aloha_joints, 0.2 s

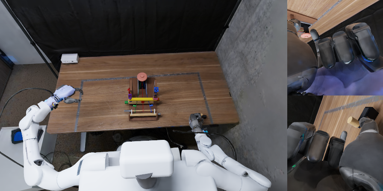R joints -122 -65 13 -123 -125 -14 22, 376 -435 57, 60 -76 -26, -78 -62 0, 37, tips -63 -143 237, -60 -189 237, -27 -148 136, -6 -149 133, 15 -156 127. L joints 79 63 -34 -88 8 -50 -30, 465 398 273, 18 -38 -91, 96 -14 25, 24, tips -53 155 228, -52 187 228, -23 156 128, -5 159 123, 14 165 116. Camera -113 17 1304, 48 -2 -87, -4 -100 0
[1.381, 1.108, -0.596, -1.531, 0.147, -0.868, -0.522, 0.25, -0.053, 0.155, 0.228, -0.052, 0.187, 0.228, -0.023, 0.156, 0.128, -0.005, 0.159, 0.123, 0.014, 0.165, 0.116, -2.134, -1.134, 0.227, -2.154, -2.189, -0.239, 0.389, 0.39, -0.063, -0.143, 0.237, -0.060, -0.189, 0.237, -0.027, -0.148, 0.136, -0.006, -0.149, 0.133, 0.015, -0.156, 0.127]

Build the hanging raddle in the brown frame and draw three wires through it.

[1.381, 1.108, -0.596, -1.531, 0.147, -0.868, -0.522, 0.28, -0.053, 0.156, 0.228, -0.052, 0.186, 0.228, -0.023, 0.156, 0.128, -0.004, 0.159, 0.124, 0.014, 0.165, 0.116, -2.105, -1.142, 0.222, -2.129, -2.163, -0.233, 0.374, 0.38, -0.063, -0.142, 0.237, -0.060, -0.189, 0.237, -0.027, -0.148, 0.137, -0.006, -0.149, 0.133, 0.015, -0.156, 0.127]
